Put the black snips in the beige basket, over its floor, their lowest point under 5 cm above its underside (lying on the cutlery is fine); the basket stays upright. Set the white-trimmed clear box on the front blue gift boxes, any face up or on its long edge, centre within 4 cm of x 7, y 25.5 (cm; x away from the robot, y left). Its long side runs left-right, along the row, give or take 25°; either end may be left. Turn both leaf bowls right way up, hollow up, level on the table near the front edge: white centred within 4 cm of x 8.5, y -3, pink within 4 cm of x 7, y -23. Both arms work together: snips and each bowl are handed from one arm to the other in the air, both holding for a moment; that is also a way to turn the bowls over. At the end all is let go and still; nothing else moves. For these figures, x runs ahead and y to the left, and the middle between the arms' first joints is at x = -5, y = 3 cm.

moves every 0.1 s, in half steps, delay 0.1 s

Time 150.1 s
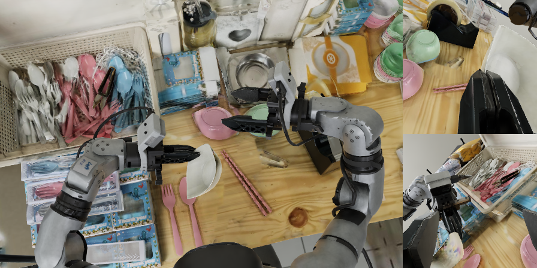C575 R510674309403521515524553581079e571681269 L499693289597522506515456411002e437683245

R514532513511500459500 L538554456500512545499
R509548516512500457500 L538554456498512544499
R503556517512498457500e499472506 L540554456498514544499
R496566520513498460500e492480509 L538554456496512544499
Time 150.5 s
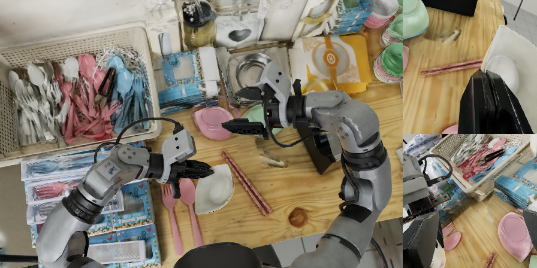C575 R511681309412546514534539585079e571674271 L506702282588547499519462410002e439681249

R494572523513498462500 L538552456495512542499
R494548519511500475500 L524538468495508528499
R492546521512500476500 L522536469495506528499
R490554523514498470500 L526538468496508532499
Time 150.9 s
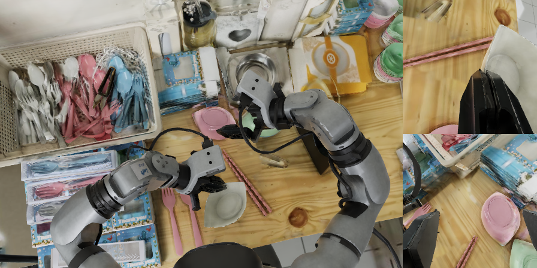C575 R510694311425564514539527588079e569672273 L512710276574566493521466408002e444680255

R492540521512498478500 L524528470496508524499
R496538524512500478500 L512526480496504520500
R496536524512502480500 L513522484497502516500
R492536523512500480500 L518518481497504516499
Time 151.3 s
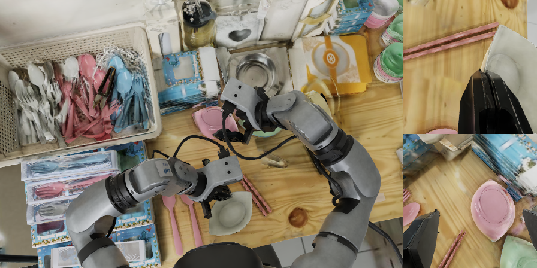C575 R508704312436576514539516591079e565673275 L516715272563577490522469407002e450680260

R498522522508502487500 L510514488496502511499
R498516522508502489500 L506508491497500506499
R496512520510502492500 L505506495497500504499e501484504
R494510519509502494500 L507502493e499482504
